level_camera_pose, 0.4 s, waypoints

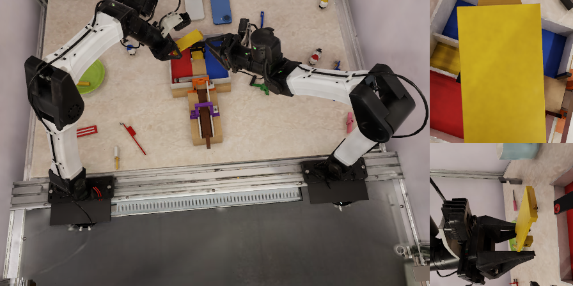R -11 716 499, -82 24 52, 26 96 -4, 39. L -126 784 526, 53 84 11, 48 -19 -86, 41. Camera 912, 0 96 28, 100 0 0
R497679375418524552526596496039 L468696382553584511548481414041

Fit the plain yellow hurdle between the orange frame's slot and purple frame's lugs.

R497679375419525552527596496040 L470690381558580515545483412031
